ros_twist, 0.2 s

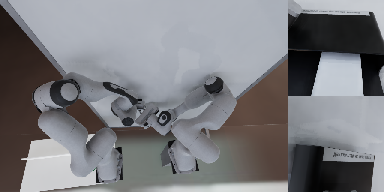R 333 8 167, 75 65 -9, -66 74 -14, 0. L 374 62 245, 77 -8 -63, 6 100 -6, 42. Camera -128 4 1289, 46 -3 -89, -11 -99 -2

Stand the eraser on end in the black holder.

right_twist: {linear: {x: 0.003, y: 0.002, z: 0.000}, angular: {x: 0.00, y: 0.00, z: 0.00}}
right_gripper: {position: 0.000}
left_twist: {linear: {x: 0.001, y: 0.001, z: -0.029}, angular: {x: 0.00, y: 0.00, z: 0.00}}
left_gripper: {position: 0.000}
